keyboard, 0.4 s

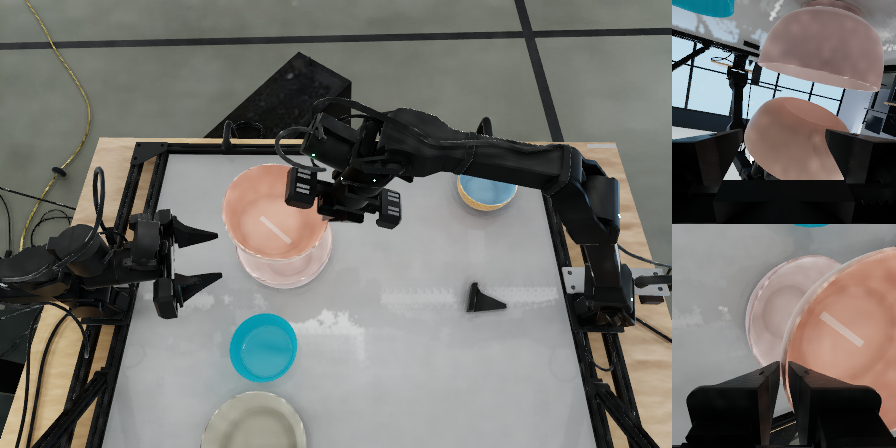R -28 653 337, -42 91 3, -91 -42 3, 6. L -220 675 277, 96 20 21, -25 23 94, 80. Camera 838, -2 90 44, 100 2 0

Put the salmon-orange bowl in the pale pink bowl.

R> f13 s2 k1 l2 x6
